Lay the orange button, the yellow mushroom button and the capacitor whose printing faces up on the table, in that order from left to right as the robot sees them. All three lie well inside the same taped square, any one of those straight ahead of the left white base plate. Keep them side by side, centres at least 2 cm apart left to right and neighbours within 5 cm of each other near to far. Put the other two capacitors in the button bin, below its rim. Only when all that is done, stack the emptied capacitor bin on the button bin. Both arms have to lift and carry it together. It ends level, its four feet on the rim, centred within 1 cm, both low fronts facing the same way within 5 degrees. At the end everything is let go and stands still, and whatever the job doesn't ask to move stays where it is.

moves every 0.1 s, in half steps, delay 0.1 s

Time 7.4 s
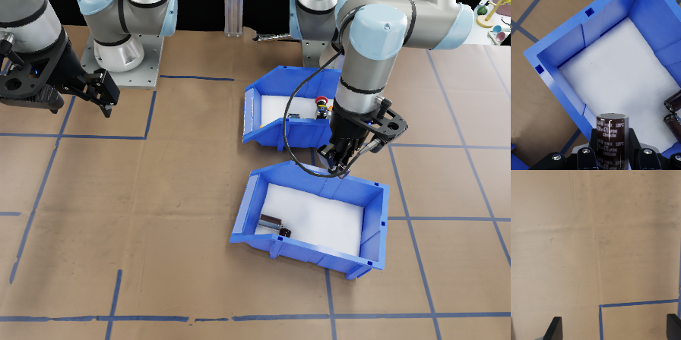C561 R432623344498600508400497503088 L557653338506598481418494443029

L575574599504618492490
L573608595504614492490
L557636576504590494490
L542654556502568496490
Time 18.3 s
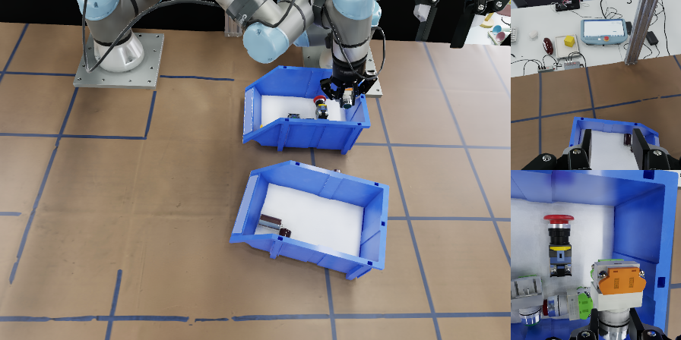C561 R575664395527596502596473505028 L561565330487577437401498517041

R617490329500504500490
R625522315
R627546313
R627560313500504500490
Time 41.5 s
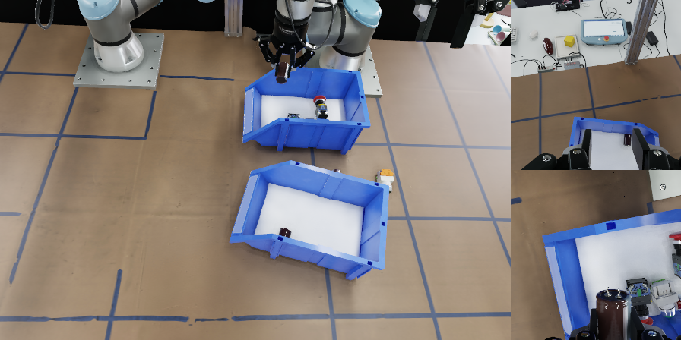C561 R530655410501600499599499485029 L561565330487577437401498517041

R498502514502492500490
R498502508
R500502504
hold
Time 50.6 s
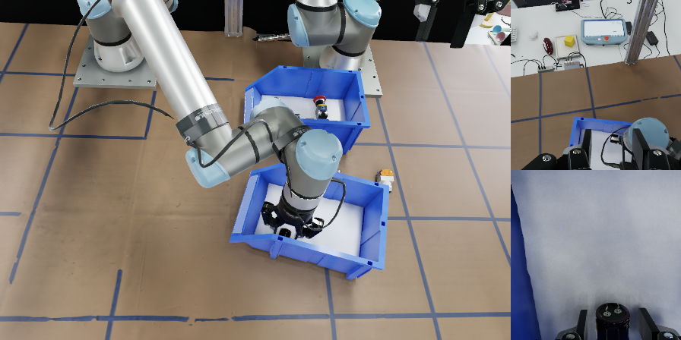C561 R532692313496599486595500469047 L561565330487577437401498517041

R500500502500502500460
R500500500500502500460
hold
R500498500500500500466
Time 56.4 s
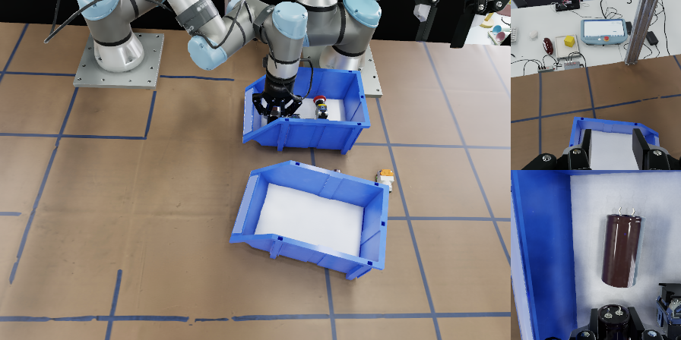C561 R527691397500599486600500500029 L561565330487577437401498517041

R500502500500500500514
R500500500500500500512
R500498500500500500512
R500498502500500500512
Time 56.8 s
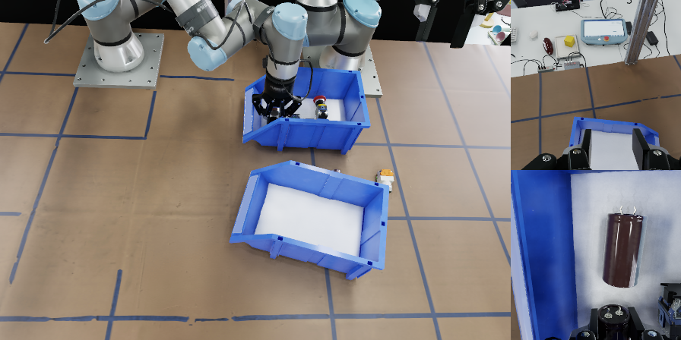C561 R527691396500599487600500499029 L561565330487577437401498517041

R500498502500500500511
hold
hold
hold
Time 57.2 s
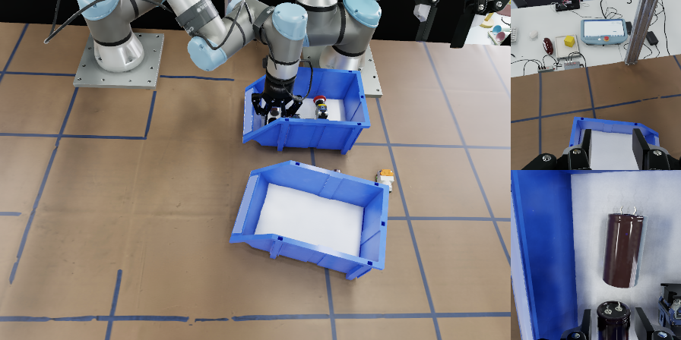C561 R527691397499599487600500499041 L561565330487577437401498517041

R500476500 L498520492504492502500
R502452500 L496540486508484504500
R502406500 L490580470516466510507
R502366498 L486616458524450514507
R504330492498494498507 L482652444530434518507
R506304484498490498507 L478676436536422522507
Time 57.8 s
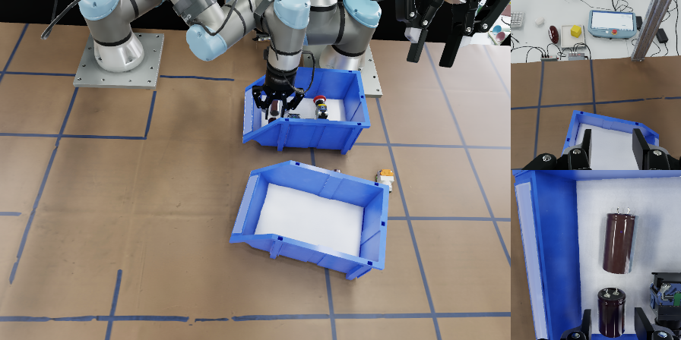C561 R527682397499599487600501499041 L560572327492580440400494505042

R518324448494462496507 L475692430538416524500
R529350414492436494507 L473702428540412524500
R539398382490412492500 L471706428542410524500
R547438362488396490500 L471706426542408524500
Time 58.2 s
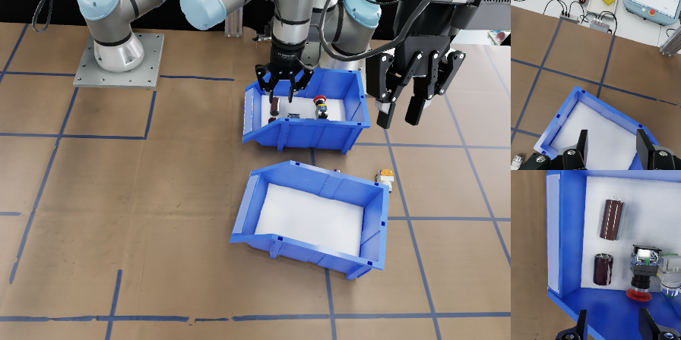C561 R529661392503599485599499513048 L558595318502588453406486470048

R551466350488388490500 L469708426542408524500
R553486344486384488500 L469708426542408524500
R555496342486382488500 L469708426542408524500
R555500340486382488500 L469708426542408524500
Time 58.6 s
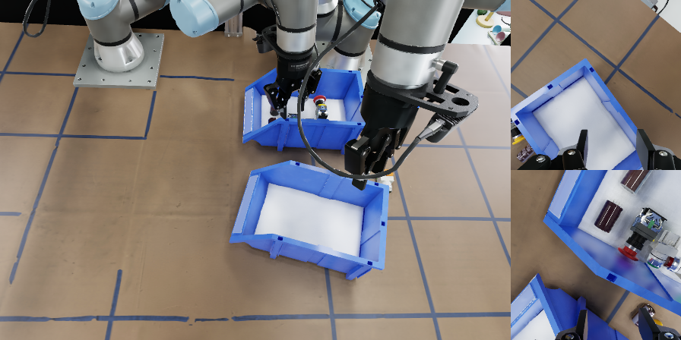C561 R535655375514598484584497555048 L554619309507596471426486435048

R551502348486388490500 L471696430540412524500
R549502356486394490500 L472686436538418522500
R539502380488412492500 L476652448532432518500
R531502402490428494500 L482624458526446514500
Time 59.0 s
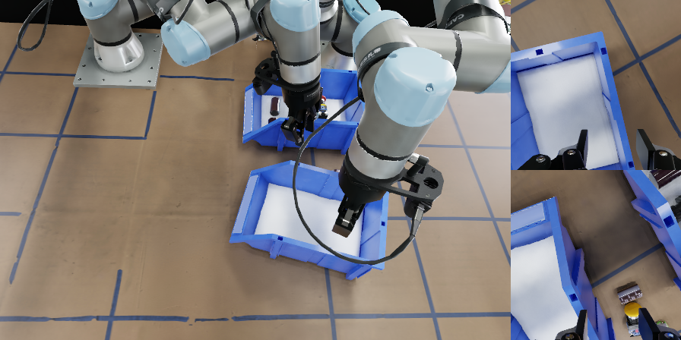C561 R541655357525596488549498587048 L550643301504599490456493411048

R522502434494452496500 L490582470518464510500
R514502458496470496500 L494552482510478506500
R508504476498484498500 L498528490506488504500
R504504486500492498500 L500514494502494502500
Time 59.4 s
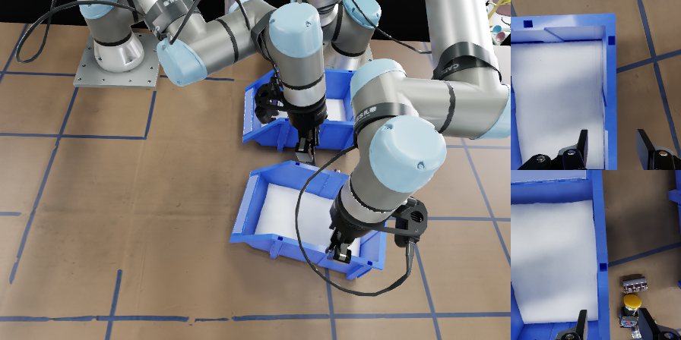C561 R544655348529595492527500596048 L549655297500600499472499404048

R502504492 L500506496
R500504494
R500502496
hold
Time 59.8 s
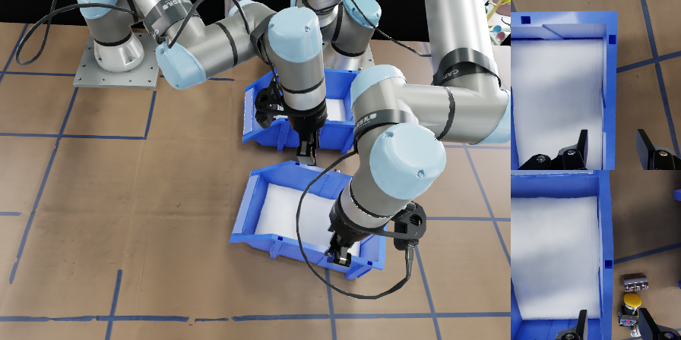C561 R545655347530595493525500597048 L549656296500600500474500403048

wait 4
R498520502 L500520502
R496538502 L500538502
R496556502 L500558502
R496570500 L500572502
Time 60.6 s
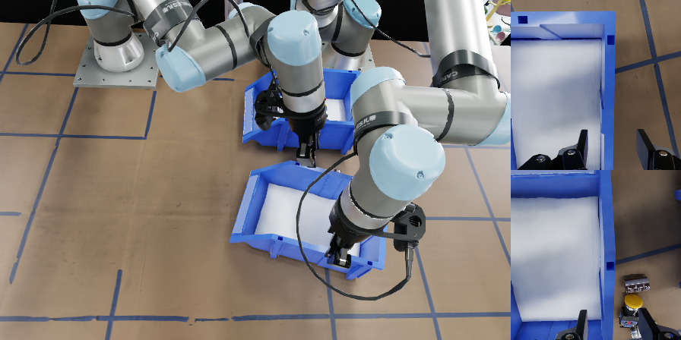C561 R545657347530595493525499597048 L549657296500600499474499403048

R498570500 L500572502
R498570500 L500572502
R498564500 L500566502
R498560500 L500562504
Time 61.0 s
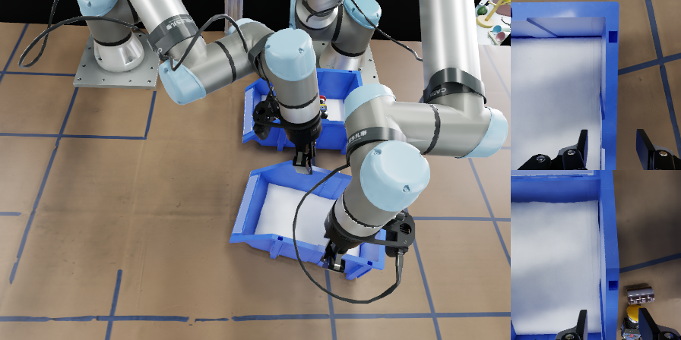C561 R544665347530595493525499597048 L549665296500600499474499403048

R500546500 L500548504
R500532500 L500532504
R500518500 L500520502
R500510500 L500512502
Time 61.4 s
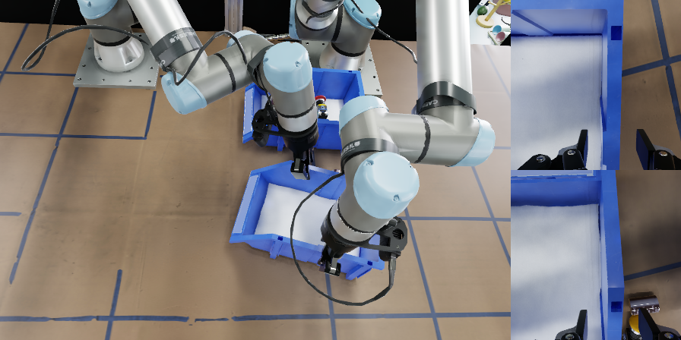C561 R544671347530595493525499597048 L549671296500600499474499403048

R500506500 L500508502
L500506502
L500504502
hold
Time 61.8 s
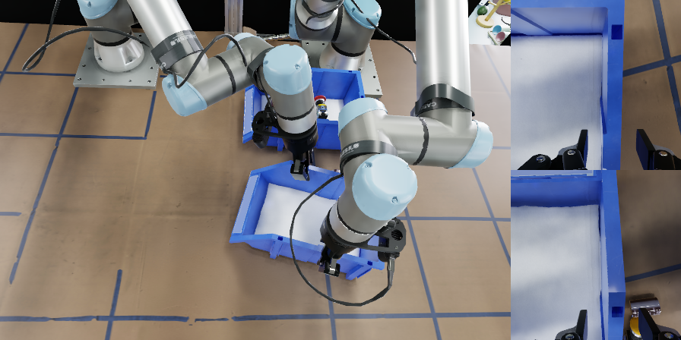C561 R544672347530595493525499597048 L549672296500600499474499403048

hold
R500498500500500500460 L500500502500498500460
R500498500500500500460 L500498500500498500460
R500498500500500500460 L500498500500498500460
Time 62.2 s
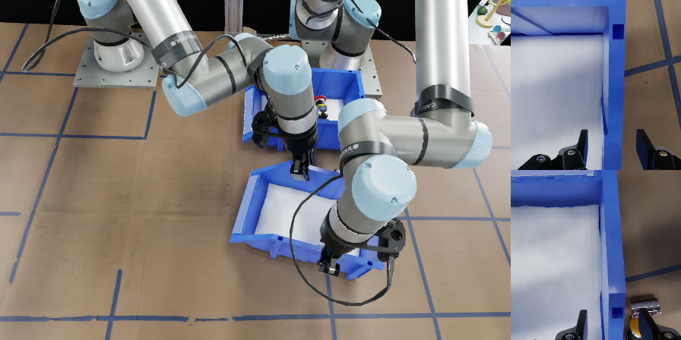C561 R544672347530595493525499597048 L549672296500600500474500403048

hold
R500498500500500500465 L500498500500500500460
R500498500500500500481 L500498500500500500475
R500498500500500500487 L500498500500500500484
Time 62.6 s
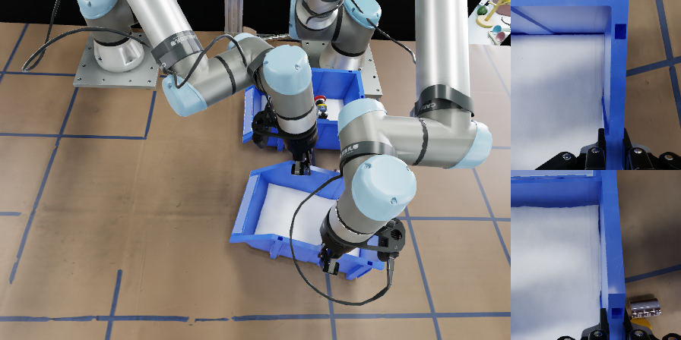C561 R544672347530595493525499597013 L549673296500600500475500403016

R500498500500500500487 L500498500500500500484
R500480500500500500487 L500480500500500500484
R500462500 L500462500
R500432500 L500432498
R500408500 L500408498
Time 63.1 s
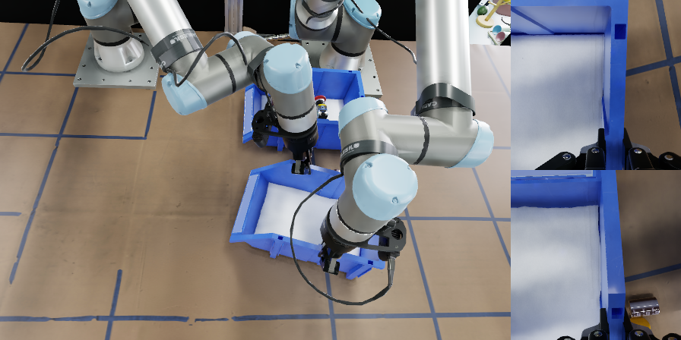C561 R544670347530595493525499597013 L549671297500600500475500403016

R500382500 L500382498
R500364500 L500364498
R500350500 L500350500
R500342502 L500340500
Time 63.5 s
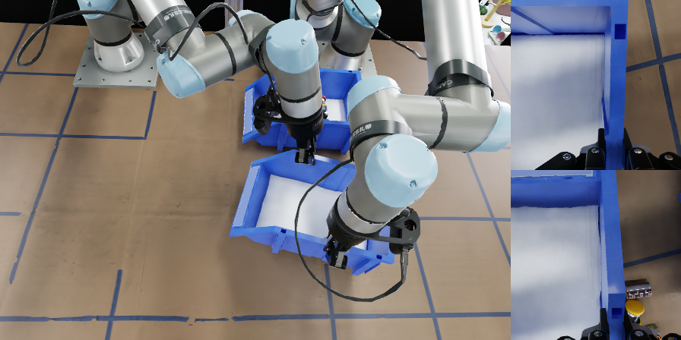C561 R544658347530595493525499597013 L549658296500600500475500403016

R500338514 L500338514
R500338528498498500490 L502338528
R498360562498494500490 L504360562500496500490
R497380592498492500490 L509380592500494500490
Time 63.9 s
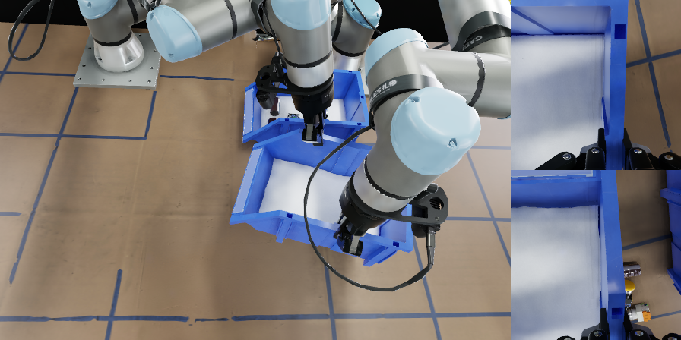C561 R544639348530595493525499597013 L549639298500600500475500403016

R495418620500490500490 L513418622500490500490
R495448642500488500490 L515450644500488500490
R495474654500486500490 L515478658500488500490
R493490660500486500490 L515494664500486500490
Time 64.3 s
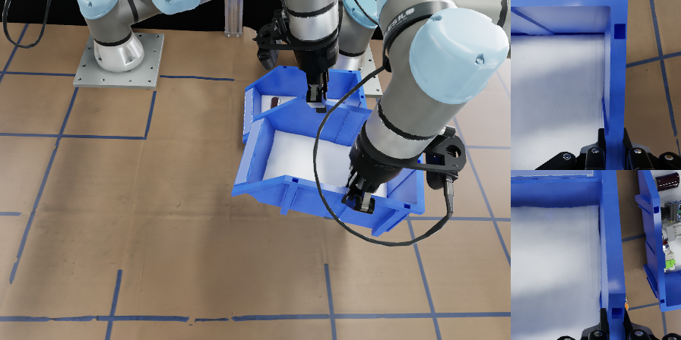C561 R544627361530595494521500598013 L550628310500600500478500402016

R493500664500486500490 L515502668500486500490
R493504664500486500490 L517506668500486500490
R495506666500486500490 L517508670500486500490
R495508666500486500490 L517510670500486500490
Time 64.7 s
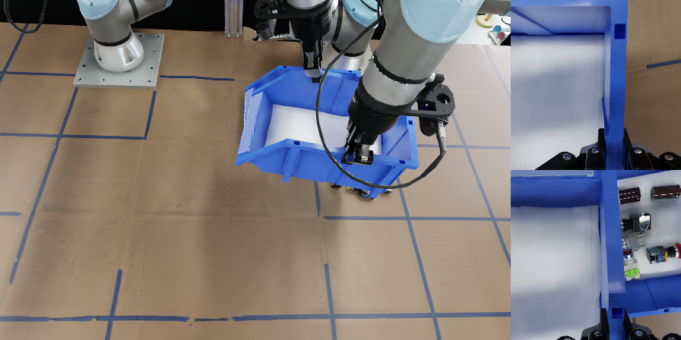C561 R543627380530595496515500599013 L552627330500600500484500401016

R495508666500486500490 L515510670500486500490
R493508666500486498490 L515512670500486500490
R493508664500486498490 L515512670500486500490
R493508664500486498490 L515512670500486500490
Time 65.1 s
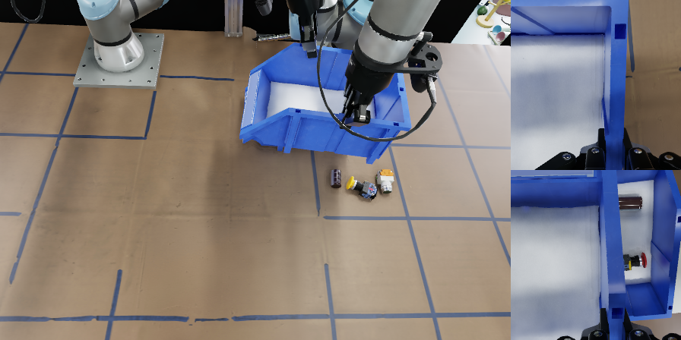C561 R542627400530595498509499600013 L554628351500600500490500401016

R493508654500486500490 L515512660500488500490
R495506644500488500490 L513510650500488500490
R495506620500490500490 L511510624500490500490
R497504598498492500490 L509508600500492500490
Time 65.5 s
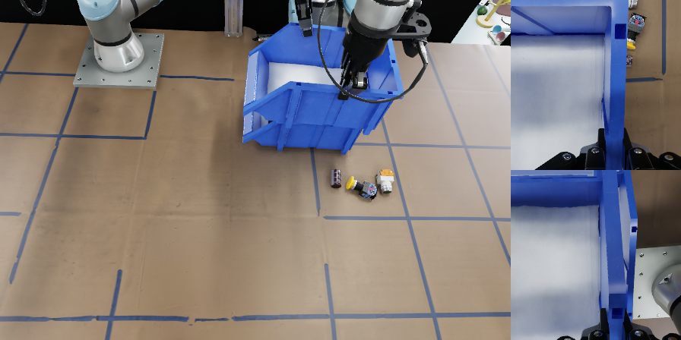C561 R541628418531595500504499600013 L556629370500600500495500400016

R498504566 L506506568
R498502542 L504506542
R500500524 L502504522
R500500512 L502504512
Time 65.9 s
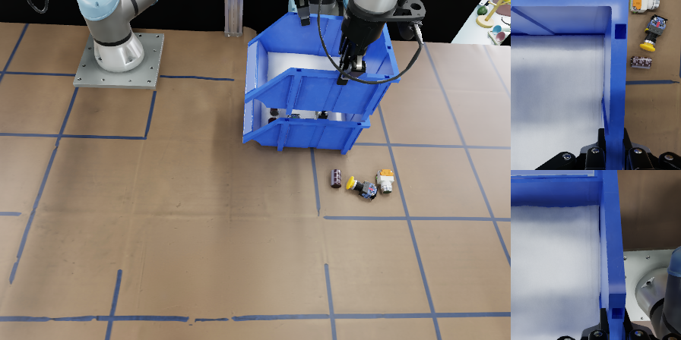C561 R541629427530595500501500600013 L557629379500600500498500400016

R500500506 L502504506
L500502502
L500502500
hold
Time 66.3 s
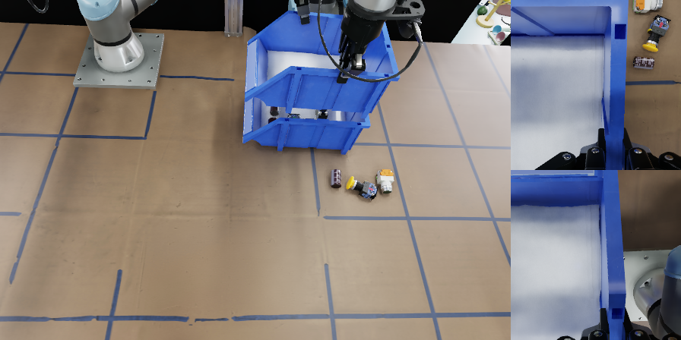C561 R541629428531595500501500600013 L557629381500600500498500400016

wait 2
R500512500 L500512498
R500522500 L500522498
R500532500 L500532498
R500538500 L500536498
R500536500 L500532498
R500532500 L500528498
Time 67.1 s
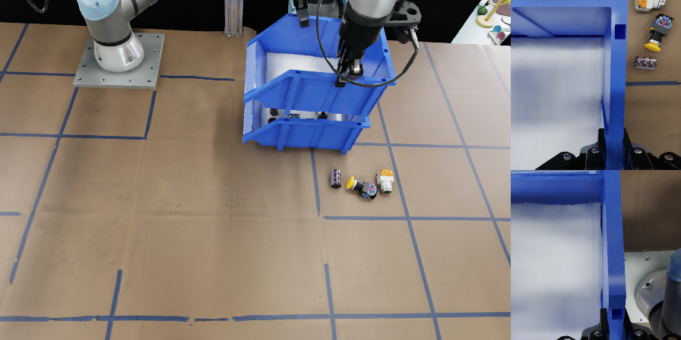C561 R541632429531595499501501600013 L557633381500600500498500400016

R500528500 L500522498
R500524500 L500520498
R500518500 L500514498
R500514500 L500508498
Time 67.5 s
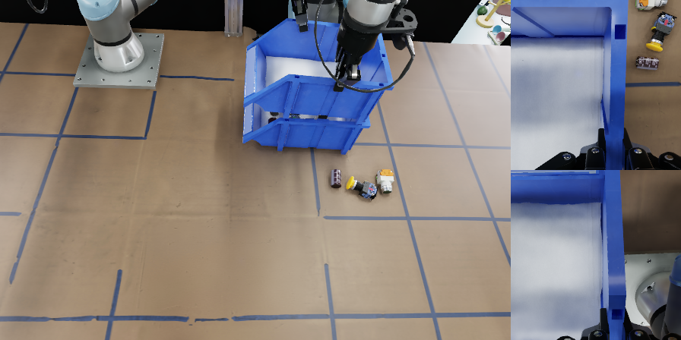C561 R541635429531595499501501600013 L557636381500600500498500400016

R500510500 L500504498
R500508502
R500506502
R500506502
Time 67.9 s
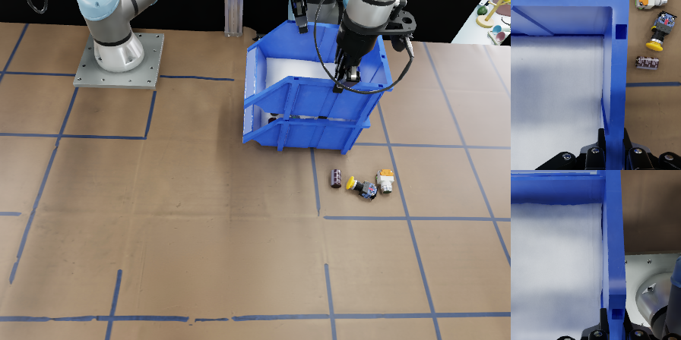C561 R541635428531595499501501600013 L557637380500600500498500400016

R500506502
R500504502
R500504502
R500504502
R498504502
R498504502
R498504502
R500504502
R500504502502500500534 L502500500500500500531
R500504502502500500534 L502500500500500500531
R500504502502500500534 L502498500500500500531
R498502502502500500534 L502498500500500500531
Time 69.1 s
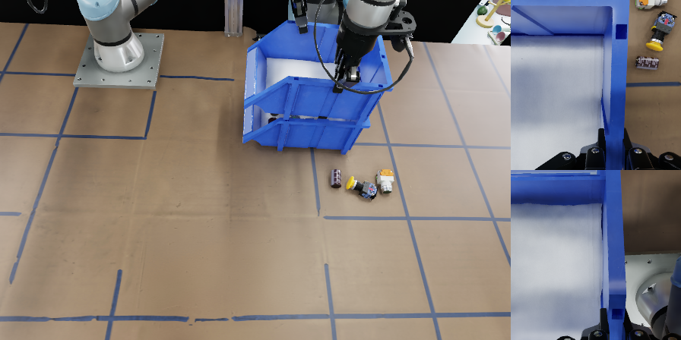C561 R541636429531595499501500600017 L557637380500600500498500400017

R498484498500500502526 L500480500500500500529
R498468498500500502510 L500464502500500500513
R498438496 L500436500
R500416496 L500414500
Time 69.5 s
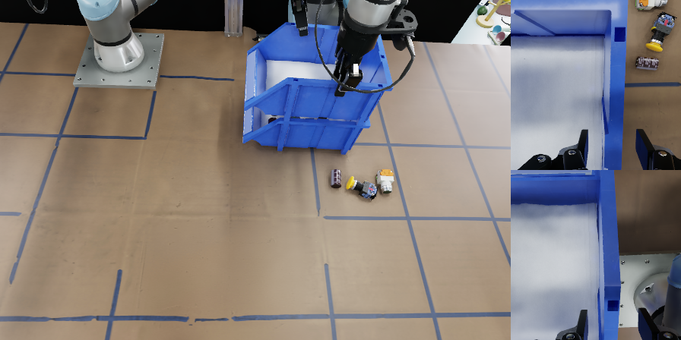C561 R541634429531595500501500600047 L557635381500600500498500400047

R500414498 L500412500
R500418498 L500418500
R500440498 L500440500
R500460498 L500460500
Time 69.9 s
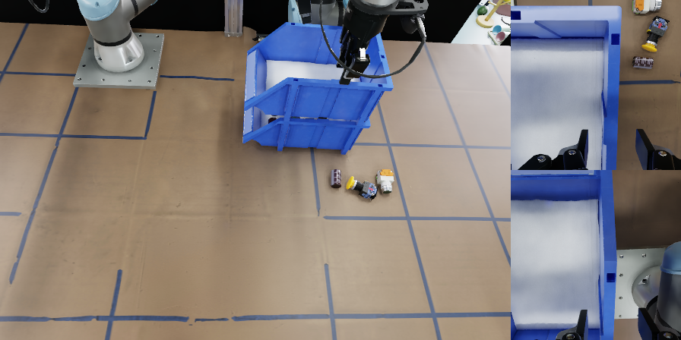C561 R541625429531595500501500600047 L557626380500600500498500400047

R500476500 L500478500
R500488500 L500488500
R500494500 L500494500
hold
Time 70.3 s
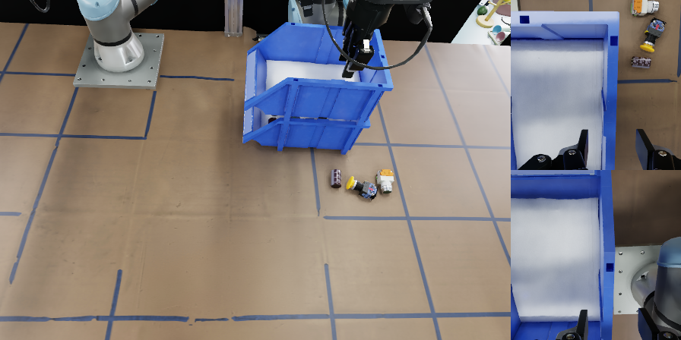C561 R541621429531595500501500600047 L557622380500600500498500400047

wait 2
R500504500 L498504500
L498504500
R500504500 L500504500
hold
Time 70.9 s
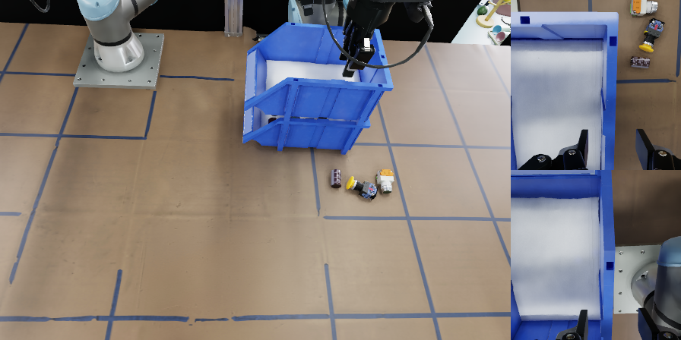C561 R541621429531595500501500600047 L557621380500600500498500400047

hold
hold
hold
hold
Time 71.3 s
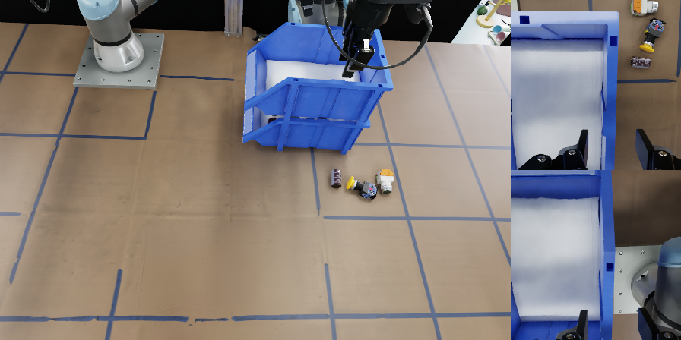C561 R541621429531595500501500600047 L557622380500600500498500400047

hold
hold
hold
hold
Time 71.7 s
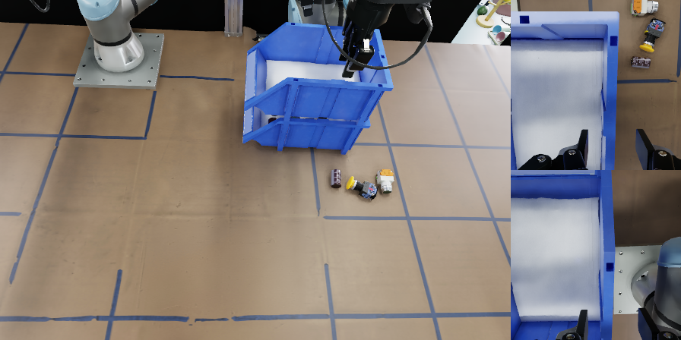C561 R541621429531595500501500600047 L557622380500600500498500400047

hold
hold
hold
hold
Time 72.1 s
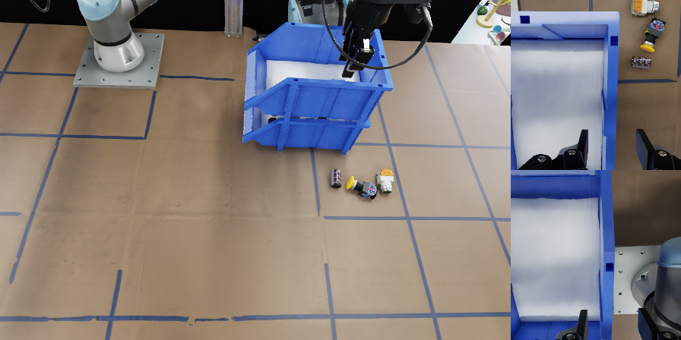C561 R541621429531595500501500600047 L557622381500600500498500400047

hold
hold
hold
hold
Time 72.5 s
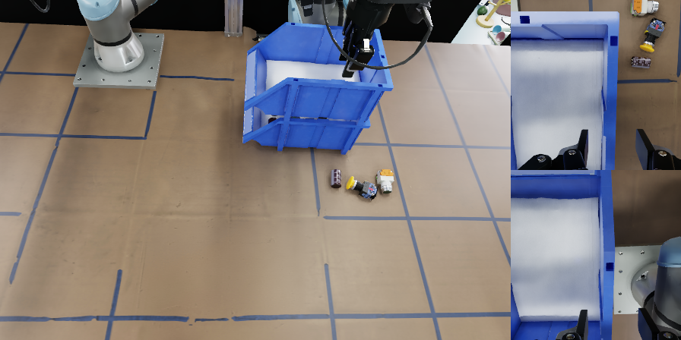C561 R541621429531595500501500600047 L557622380500600500498500400047

done
